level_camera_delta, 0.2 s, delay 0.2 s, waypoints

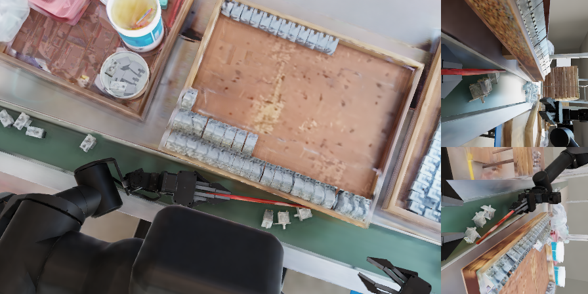R 321 1002 -100, -79 31 52, 55 0 84, 31. L 7 1087 66, 97 19 -16, -16 1 -99, 7. Camera 1109, 0 99 17, 100 0 0

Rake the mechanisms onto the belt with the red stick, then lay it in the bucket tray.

R501500500500500499501 L426466497500500500493
